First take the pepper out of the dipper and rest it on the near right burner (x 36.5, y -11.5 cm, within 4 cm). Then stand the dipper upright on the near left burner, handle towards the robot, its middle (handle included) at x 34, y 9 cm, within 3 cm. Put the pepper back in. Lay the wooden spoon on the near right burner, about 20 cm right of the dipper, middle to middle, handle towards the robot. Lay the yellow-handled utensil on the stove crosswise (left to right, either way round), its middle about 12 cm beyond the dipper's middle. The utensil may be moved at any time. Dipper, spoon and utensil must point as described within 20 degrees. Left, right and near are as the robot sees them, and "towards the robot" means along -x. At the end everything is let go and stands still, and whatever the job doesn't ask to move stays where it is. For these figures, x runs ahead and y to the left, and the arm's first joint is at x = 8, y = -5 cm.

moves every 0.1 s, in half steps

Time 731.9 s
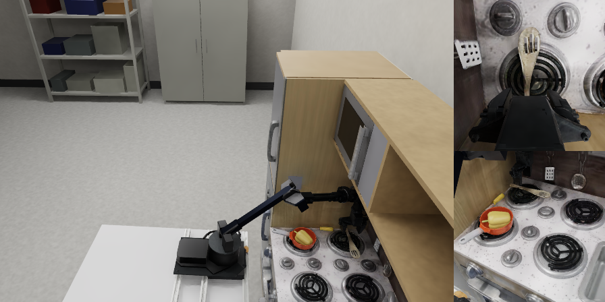C532 R614727473500600499600500499051

R500496497
R498500496
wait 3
R501496499
R500498500
hold
hold
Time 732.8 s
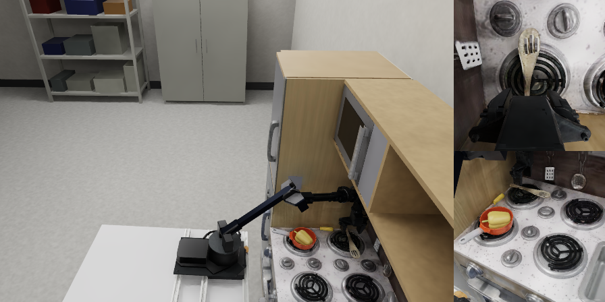C532 R614727472500600498600500499051

R498512496501498499485
R500526494503494497485
R498538490501496499492
R497544492501498501500
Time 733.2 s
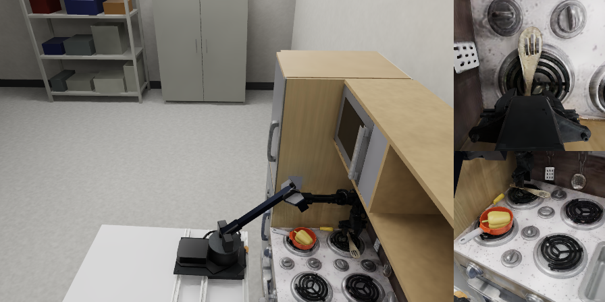C532 R614731472502600499600498499036

R497542492
R495542490502500504500
R498520496
R503500500500498500500
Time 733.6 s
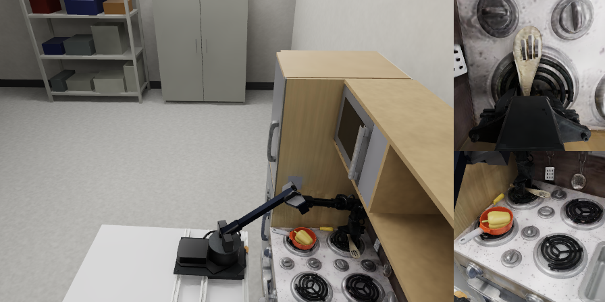C532 R613737472501600498600499499036

hold
hold
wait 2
R500500500501498499470
R499500499500500500470
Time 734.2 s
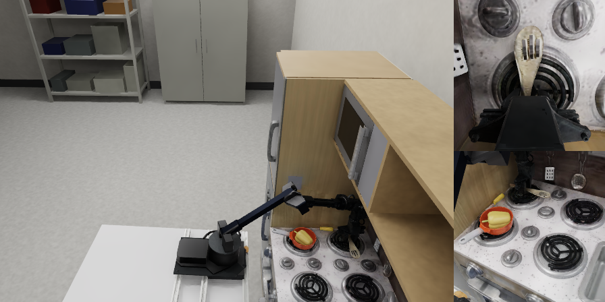C532 R613737472501600498600499500018

R500500497500500500483
R503496500501500499494
R501498501501500499494
R501498499500500500494
R498476496500490500490
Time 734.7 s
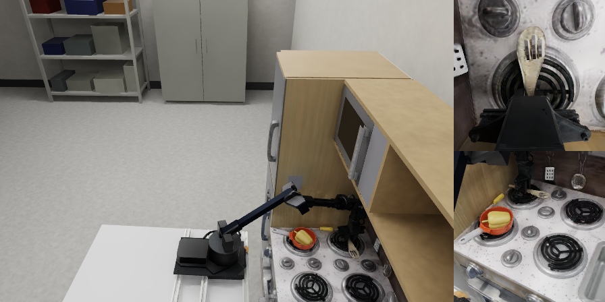C532 R613737472501600498600499501013

R494452492501480501490
R479442470501466499490
R465430449501456493490
R443440426501452493490
